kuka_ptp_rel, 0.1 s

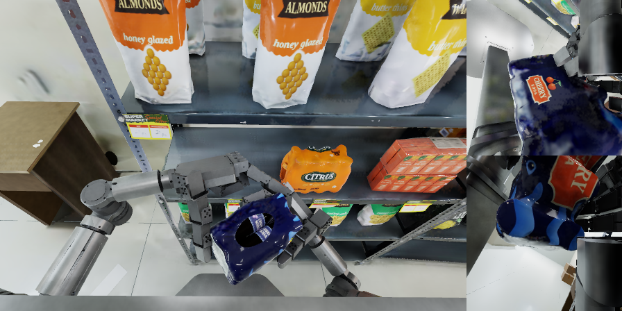R joints 106 -102 33 20 15 77 -102, 250 -73 185, -62 79 2, -75 -59 29, 70, tips -96 16 163, -141 -109 148, -111 -122 151, -51 -79 40, -35 -101 41. L joints -97 -98 -77 86 -84 -63 -133, 236 -13 252, -65 -28 -71, 67 -64 -37, 135, tips -99 -20 158, -182 165 129, -152 182 139, -46 83 41, -29 104 41. Torso joints 13. Base. Head 0 50. Camera 37 -2 706, 65 -1 -76, 0 -100 1

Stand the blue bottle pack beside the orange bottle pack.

R: PTP_REL {A1 -0.06, A2 1.22, A3 0.05, A4 2.46, A5 -0.73, A6 -1.74, A7 -0.38}
R: GRIP(38.2)
L: PTP_REL {A1 1.31, A2 -0.01, A3 -0.11, A4 0.69, A5 -1.63, A6 -0.09, A7 2.40}
L: GRIP(99.7)
SET_base({forward -0.2, left 0.2, turn_left -0.05})
